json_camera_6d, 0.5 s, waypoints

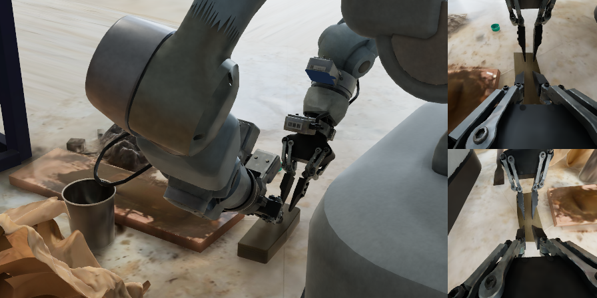R 106 92 1253, -37 91 -20, -84 -24 48, 17. L 84 113 1230, 39 32 87, 84 26 -47, 18. Camera 697, 0 -89 -46
{"right": {"position": [0.106, 0.092, 1.253], "rotation": [-0.388, -0.350, -0.853, -0.843, -0.239, 0.482], "gripper": 0.017}, "left": {"position": [0.084, 0.113, 1.230], "rotation": [0.371, -0.914, 0.167, 0.844, 0.257, -0.471], "gripper": 0.018}}

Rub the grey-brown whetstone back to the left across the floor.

{"right": {"position": [0.086, 0.105, 1.225], "rotation": [-0.382, -0.354, -0.854, -0.845, -0.241, 0.478], "gripper": 0.017}, "left": {"position": [0.062, 0.145, 1.196], "rotation": [0.375, -0.905, 0.202, 0.845, 0.243, -0.476], "gripper": 0.017}}
